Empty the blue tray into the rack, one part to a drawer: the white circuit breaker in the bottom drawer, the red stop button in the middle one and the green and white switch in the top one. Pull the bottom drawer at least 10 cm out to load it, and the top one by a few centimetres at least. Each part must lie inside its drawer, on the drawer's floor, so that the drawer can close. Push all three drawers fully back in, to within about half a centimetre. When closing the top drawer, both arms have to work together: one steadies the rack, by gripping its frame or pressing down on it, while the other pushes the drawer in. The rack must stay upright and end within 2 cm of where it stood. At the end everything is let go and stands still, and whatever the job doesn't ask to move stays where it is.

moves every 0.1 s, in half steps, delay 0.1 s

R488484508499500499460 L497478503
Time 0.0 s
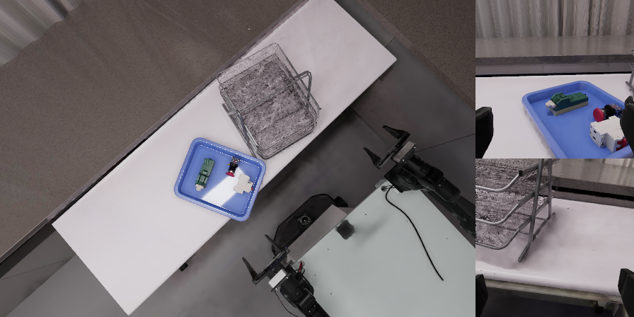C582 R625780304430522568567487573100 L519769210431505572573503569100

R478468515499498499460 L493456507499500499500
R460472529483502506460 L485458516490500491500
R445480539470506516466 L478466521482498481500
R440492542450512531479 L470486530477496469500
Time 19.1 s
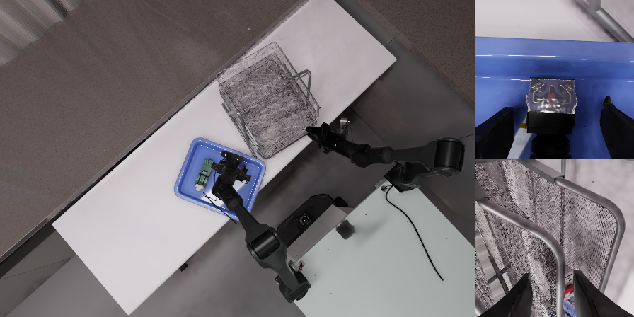C582 R568790317430552548530583453024 L501815283518588545595498468067

R501492511502506504484 L514492521508496491460
R499484513503506506492 L512488519508496491460
R499484513503506506492 L512486519509494490460
R499484513503506506492 L514486518509494490467
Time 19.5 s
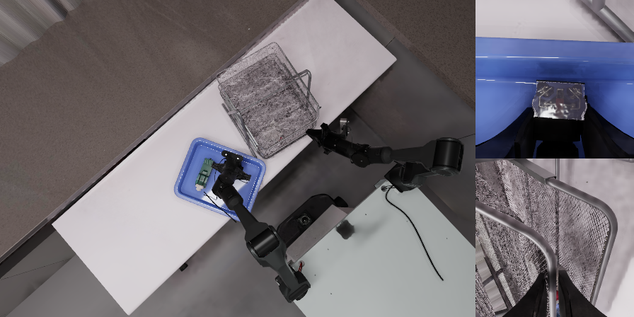C582 R568791317430553548530582452009 L501817284517588545595498468033

R499486513503506506492 L514486518508496491469
R499484513503506506492 L513486515508496491469
R499484513503506506492 L513486515508496491469
R508490497504504504492 L513486515508496491490
R517494481503504503492 L513486515507494490490
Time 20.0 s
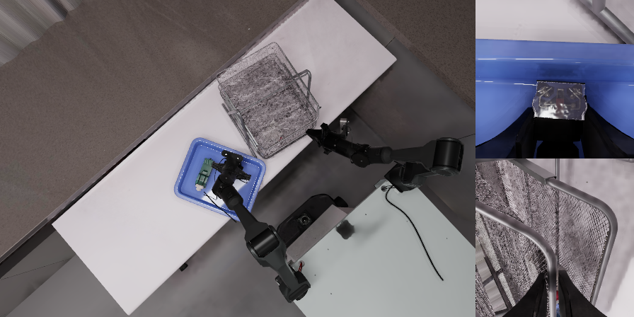C582 R568791317430553548530582452009 L501817284517587545595498467032

R535496456 L513486515507494490490
R548500435500504500492 L513486515507494490490
R556502424 L513486515507494490490
R559504421501502499492 L513486515507494490490
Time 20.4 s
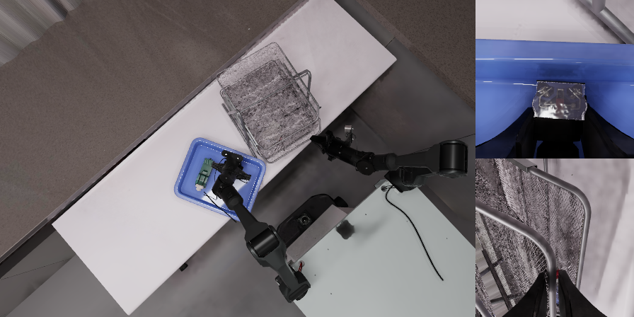C582 R573791309430553548530583453009 L501817284517587545595498467032

R559506421 L514462518509494490490
R557506422503502497492 L512440519511494491490
R547506440 L522410512511496491490
R539506454 L536382503512500492490
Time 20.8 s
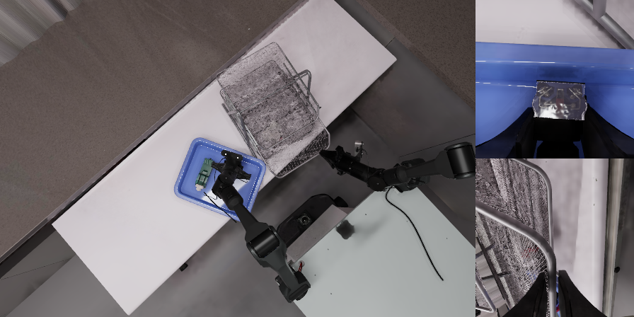C582 R581791295430553548530583453009 L501814285517587546595498469032

R524506479 L541390497510502495490
R517504494 L541412494507504495490
R510502504503500497523 L532450494504502493490
R509502508504502498523 L522476496502500491490
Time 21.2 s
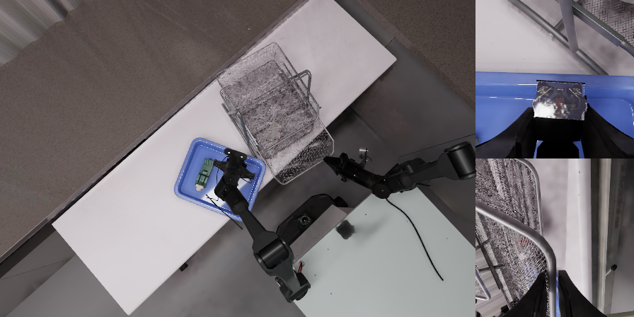C582 R584791290430553548530583453012 L504799284517585550595500467032

R514496502506502497516 L517486499502498491490
R520494496505500494500 L514488502502498491490
R525490493507500495500 L513488504504498493490
R528488493507500495500 L513486504504498493490
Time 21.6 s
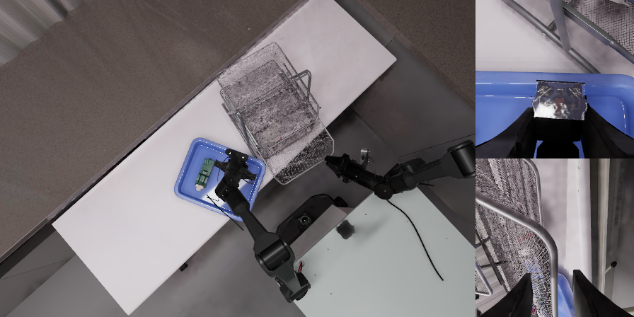C582 R585789289429553547530582452030 L505798284518585549594499467032

R523494499507502495500 L512486505504498493490
R516502506508502494500 L513486504504498493490
R510508509508502494500 L513486504504498493490
R509508508508500494500 L513486506505498494490
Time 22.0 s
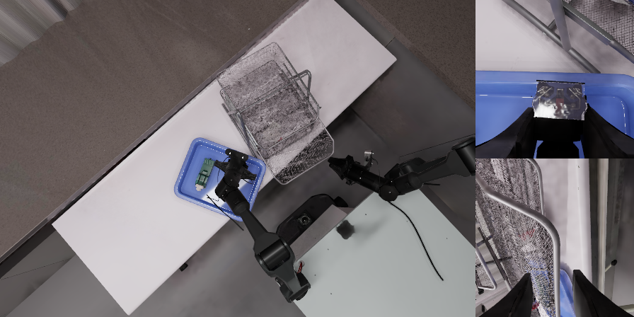C582 R587787287429553547529582452030 L505798284518586549594499467032

R507508507508500494500 L513486506504498493490
R506508508508500494500 L513486504504498493490
R506506508507500495500 L514486505504500493490
R506506508507500495500 L513486506505498494490
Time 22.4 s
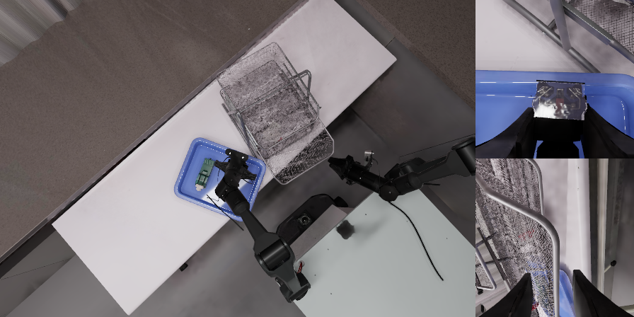C582 R587787287430553547530583452030 L505799283518586548594499467032

R506508508507500495500 L512484505505498494490
R506508508507500495500 L512486505504498493490
R507508507507500495500 L514484505504500493490
R507508507507500495500 L514484505504500493490
R507508507507500495500 L513484506505498494490
R506508508507500495500 L512484508505498494490
R506508508507500495500 L512484508505498494490
R506508508507500495500 L521470498505498494490
R506508508507500495500 L529456489505496494490
R507508507507500495500 L547422481506492497490
R506508505507500495500 L561398474508490500490
R506508505507500495500 L582388478508492500490
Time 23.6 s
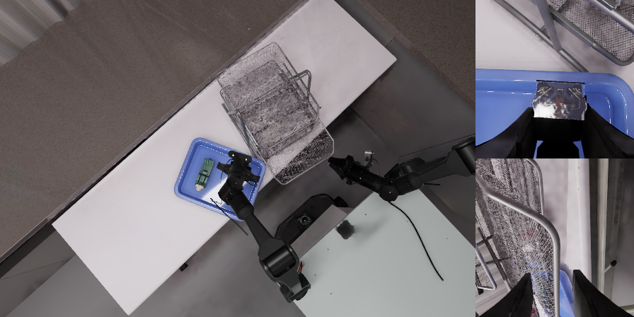C582 R588787287430553547530583452030 L508792281515586549595501469032

R506508508507500495500 L597392483507494498490
R506508505507500495500 L620434501501502496490
R506508505507500495500 L638472515495508493490
R506508505507500495500 L643508536494514492490
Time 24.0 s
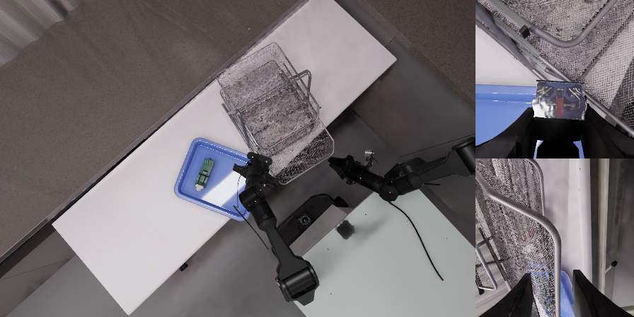C582 R588787287430552548529583452030 L524776279512585551595505469032

R506508505505500494500 L639528546495516490490
R506510505505500494500 L623540552498516490490
R506508505504500496500 L609548559501514490490
R495516517507502495500 L573544550504508493490
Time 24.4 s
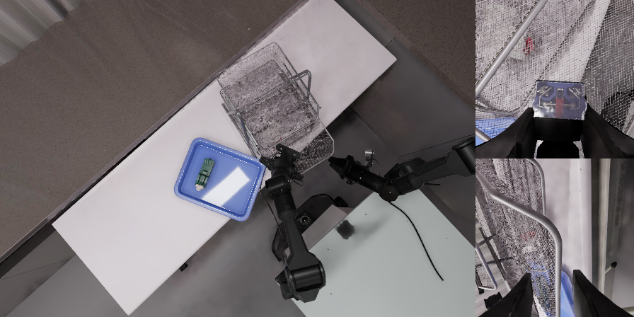C582 R588787287430552548530583453030 L546780283520587544590501457032

R487524529510504495500 L547538537505502494490
R483526533508504497500 L525532526505498494490
R483524531 L512532519505496494490
R489518517 L508524515505496494524
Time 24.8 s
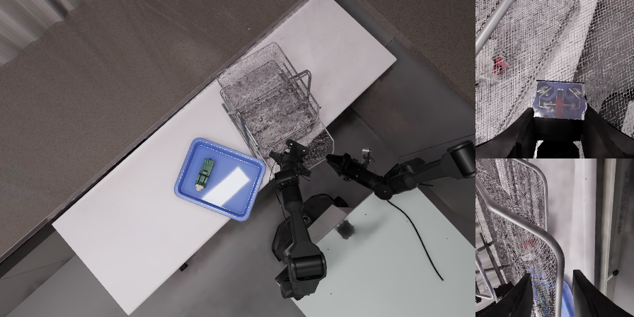C582 R586789291431551551530585456030 L553787287522587543588501453032

R498514509 L508514512505496494524
R502510504 L509504511505498494520
R503510506 L508502510503498494500
R503510506 L509502508503498494500
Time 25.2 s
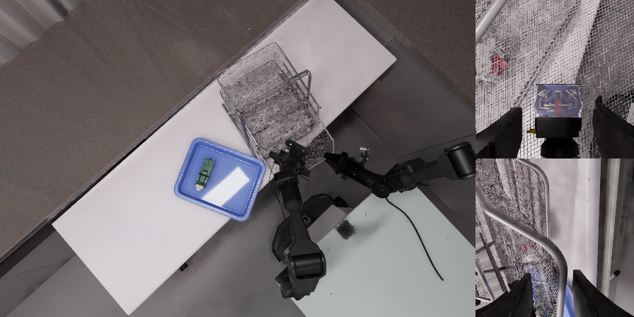C582 R584790292430551551530585456030 L553789288522587544588501453055

R504510504 L509502508503496494500
R504508504 L506502508503496494500
R504508504500502497470 L507508507500496494500
R504508504500502497470 L507512504498498493500
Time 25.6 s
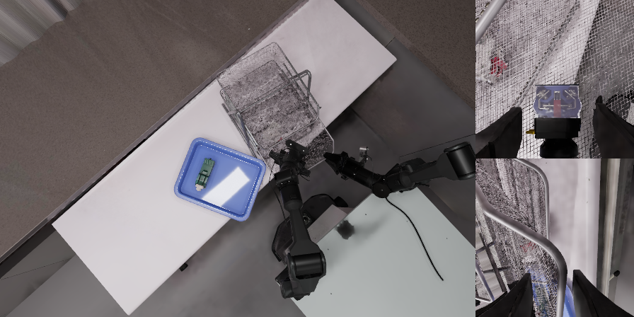C582 R584790292431551551530585456023 L553789288522587544588501453055

R503506506500504497485 L504488498498498493500
R502498507501504501490 L500464492
R491496524501504501490 L471446460494498500500
R484494542503506503490 L442434433490496505500
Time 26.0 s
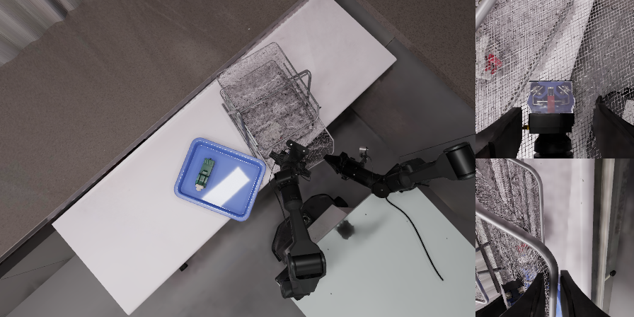C582 R585791292431552550531584456012 L553787286523588542588499452055

R466490567502506504490 L409450412486494509500
R453488587500506506490 L393474400482492511500
R444484600500506506490 L381504414482492508500
R440480605500508508490 L372524430483494506500
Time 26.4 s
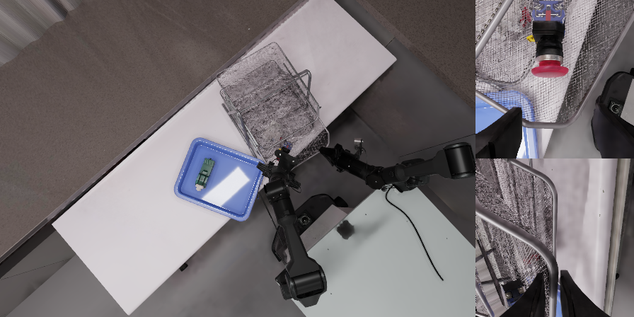C582 R579791301431552550531584456012 L538778273515592537589503455055

R445478599500508508490 L363538457490494502517
R448476593499506510490 L360548475494494500517
R458476573499506510490 L359554491497494497509
R469474558498508511490 L363554497501492496500
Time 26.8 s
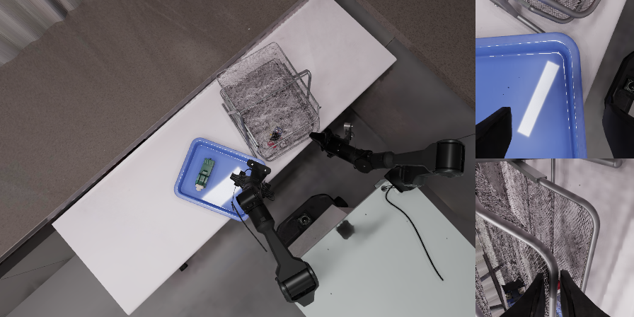C582 R571791315431552551531584456012 L514782265509594532591505459071

R480476536499508510490 L364552495504492496500
R488476525499508510490 L364548492504492496500
R492478515498506509521 L366542489508494497500
R495480512498506509521 L368538488508494497500
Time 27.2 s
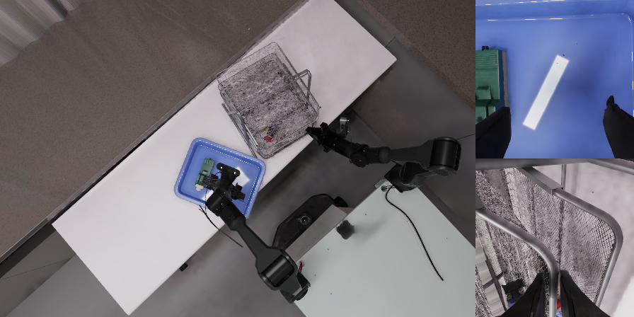C582 R568791319431552551531584456014 L489790263506594532593507463072

R495480512498506509515 L393530489508494497500
R495482512499506507500 L419522494508496497500
R507472495499504507500 L462512500508498494500
R520462478499504504500 L492502506508500494500
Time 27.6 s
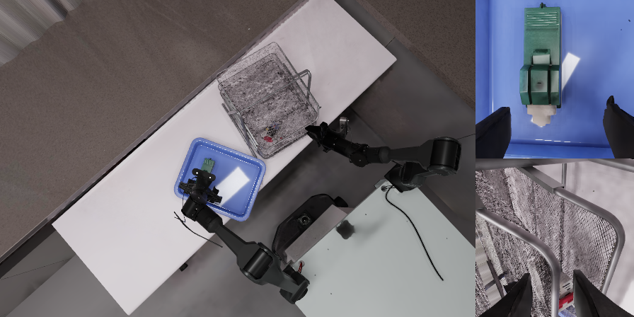C582 R568791319431552551530584455031 L470796260502594534594510467072

R535458456502506504500 L508496510507500493500
R545462438506506503500 L510494509507500493500
R535438462513514501500 L510494509507500493500
R521410492518522501500 L510494509507500493500
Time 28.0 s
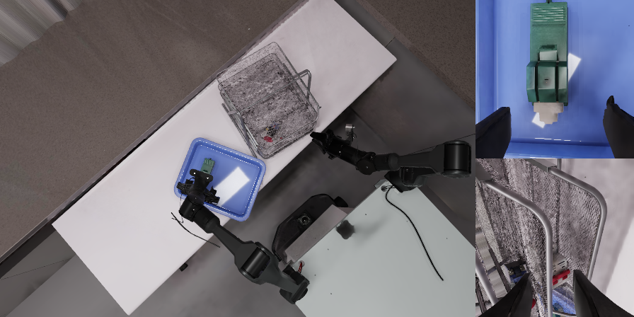C582 R572787310431551551531585457031 L469797260502594535594510466072

R510404509517522499500 L510494509507500493500
R505410510514518499500 L510494509507500493500
R503442506508510500500 L510494509507498493500
R501468501 L509494508507498493500
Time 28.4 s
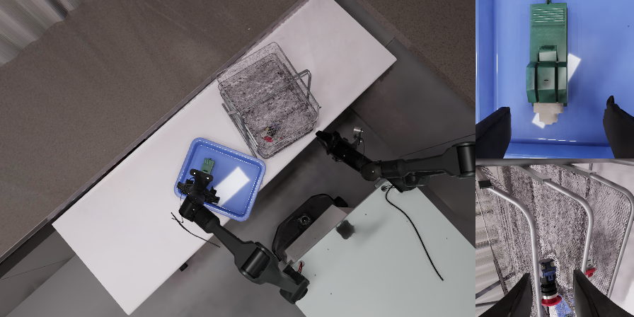C582 R574774310437547562527588461031 L469797260503594535594510466072

R500484500 L507496507505498494500
R496486499 L507496504
R494486497 L506496503
R494486497 L506498503
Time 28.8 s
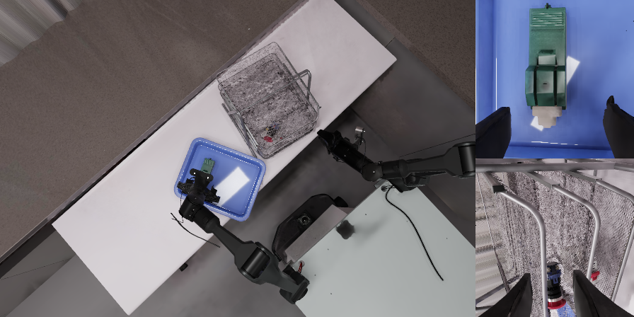C582 R575773310439547564528588462031 L470796261503593536594509467072

R494486497 L506498503
R494486497 L506496503
R494486497 L506498503
R494488497 L506498503
R494492497 L506496503
R497496497 L506496503
L506498503
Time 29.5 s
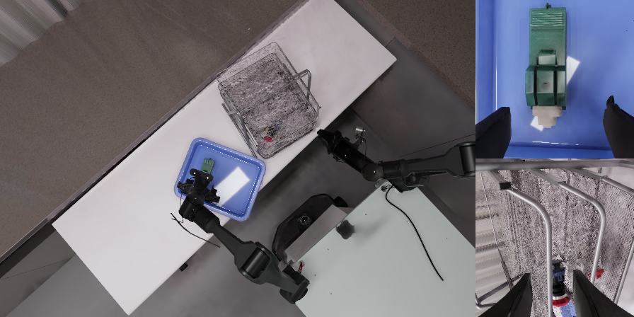C582 R574771310438546564527589462031 L470796261503593536594509467072

L506498503
R487502518499500501500 L505510515511500488500
R473508538499502504500 L507524525516502482500
R463514553497502506500 L505546542530504470500
R457522556496500504500 L505562556542504463500
R464522546 L507560552535502470500
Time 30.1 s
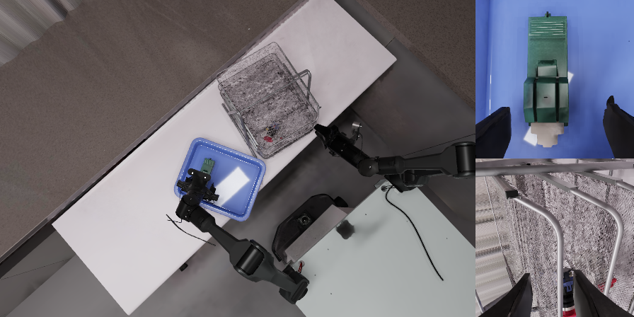C582 R571772316438544565524589462031 L469803264512589544594504466072

R472518537 L510550542524500479500
R484512521 L510530534515500489500
R492508512 L509516532511498494500
R497504506497502503469 L508504527510498495500
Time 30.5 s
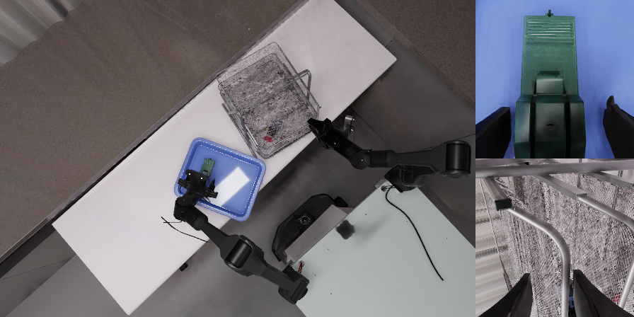C582 R567774321437545564524589462031 L470814268521583552594497466072

R499502504497502503469 L510498522510500495500
R499494507499504504484 L511490518508500497460
R498486509500504506493 L512486516507500495460
R498486509500504506493 L511484515507500495460
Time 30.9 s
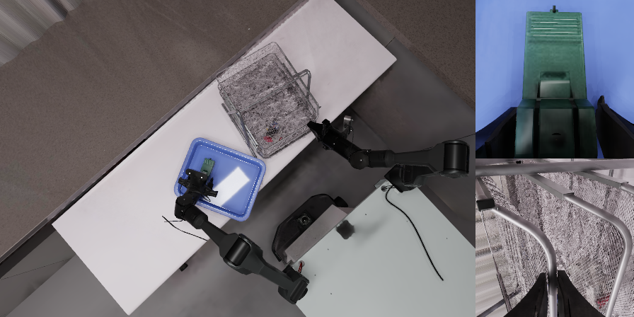C582 R567777321438547563526588460008 L469816269520583553594498466051

R499486510500504506493 L513484515508500494460
R498486509500504506493 L513484515508500494460
R498486509500504506493 L513484515508500494460
R509490487 L512484514507500495490
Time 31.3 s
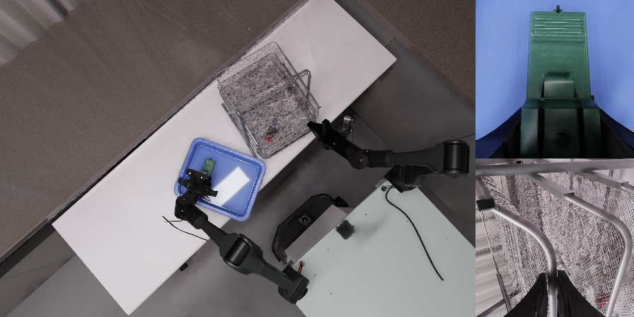C582 R567777321438547563526588460008 L469816270520583553594498466043

R521494465499502504493 L512484514507500495490
R542498436 L513484515508500494490
R557502411499500501493 L513484515508500494490
R555502415 L513484515507500495490
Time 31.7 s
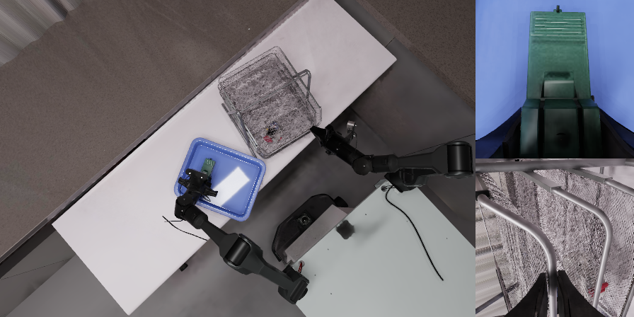C582 R570777314438546563525588461008 L469816270520583553594499466043

R548502427 L512484514507500495490
R529502459 L514452518510500495490
R515500481 L512420522513498495490
R507498495500500500524 L537382531514496494490
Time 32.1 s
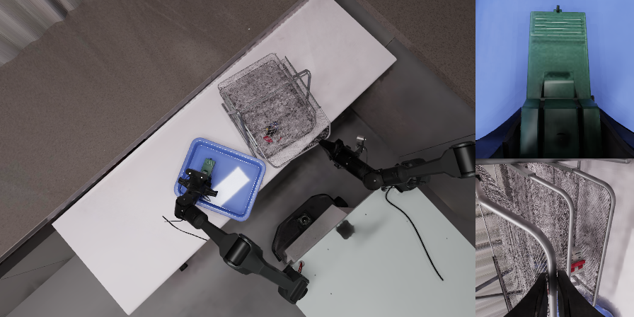C582 R577777304438546563525589461008 L469816270520583553594498467043

R504498501501502501524 L560350538514496494490
R515490487501500499517 L567356539514496494490
R526484475 L567384531512498492490
R523486481 L546430518510498492490
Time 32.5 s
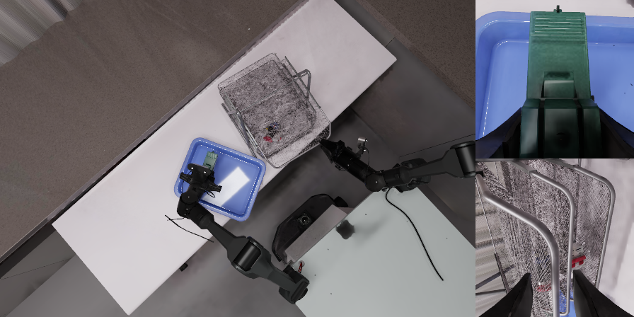C582 R578775301437545563525589461030 L474799275518580557595501469043

R517496494 L530458511508498491490
R508504500 L517472508507498493490
R504506501 L515474508507498493490
R503506503 L515472508508500494490
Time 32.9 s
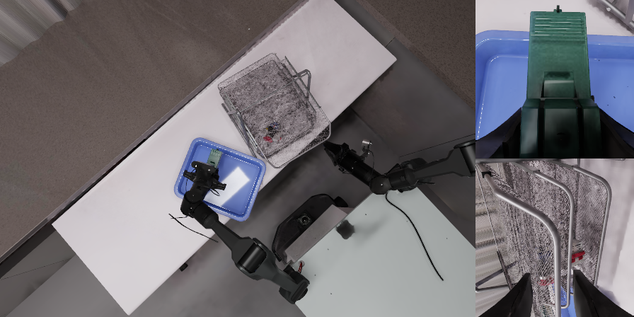C582 R580773300437546563525589460031 L477795276519580557595500469043

R503506503 L515472508508500494490
R503506503 L515472508508500494490
R503506503 L515472508508500494490
R503506503 L515472508508500494490
R503506503 L515472508508500494490
R503506503 L512476508507500495490
R501504501 L507482507506500497490
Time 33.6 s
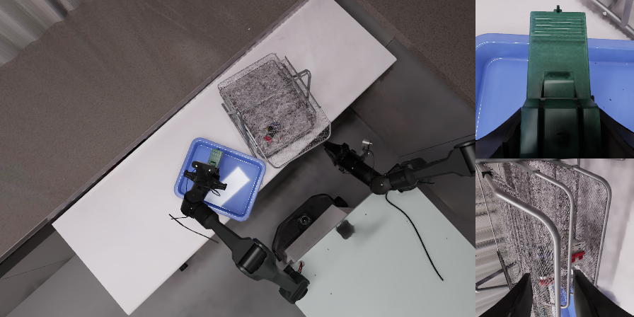C582 R580773299437546563525589461031 L479794276520579558595499469043

R501504501 L504490504
R501504501 L503494503
R500504500 L502494504
R500504500 L502494504
R500504500 L500496503
R500504500 L500494503
L500494503
R500504500 L500496503
L500496503
L500496503
L500494503
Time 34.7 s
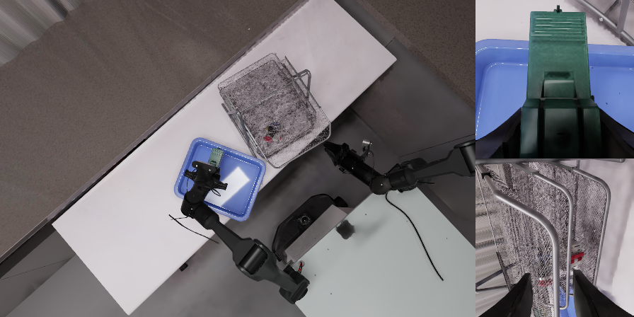C582 R580773300437546563525589461031 L479792276520578559595498469043

L500496503
L500496503
L515478508503496500490
L526458513503494500490
L546422523507488498490
L563394535510484501490
